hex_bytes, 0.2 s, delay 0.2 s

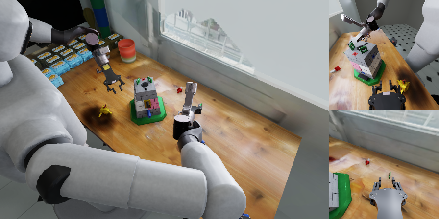R 146 659 552, 34 46 82, 94 -12 -32, 41. L -237 626 627, 45 64 -63, -81 -1 -59, 29. Camera 735, 0 78 62, 100 0 0

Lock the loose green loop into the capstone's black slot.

7AE8368477B482687868E80080080080080080096E
